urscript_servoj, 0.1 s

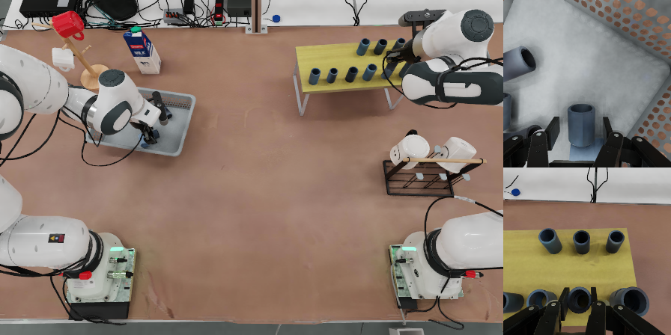R joints 0 -2 8 -141 -8 169 12, 594 -440 252, 51 2 -86, 7 -100 1, 30. L joints -1 19 -12 -145 17 163 43, 441 415 20, 0 0 -100, -94 -34 -1, 57. Camera -91 18 1046, 36 1 -93, 0 -100 -1
servoj([0.0046, -0.0416, 0.1377, -2.4585, -0.1406, 2.9426, 0.2076]) # right
rq_move(169) # right
servoj([-0.0191, 0.3249, -0.2015, -2.5273, 0.2939, 2.8446, 0.7476]) # left
rq_move(90) # left

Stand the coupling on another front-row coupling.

servoj([0.0046, -0.0416, 0.1377, -2.4585, -0.1406, 2.9416, 0.2076]) # right
rq_move(242) # right
servoj([-0.0181, 0.3249, -0.2023, -2.5273, 0.2940, 2.8446, 0.7476]) # left
rq_move(102) # left
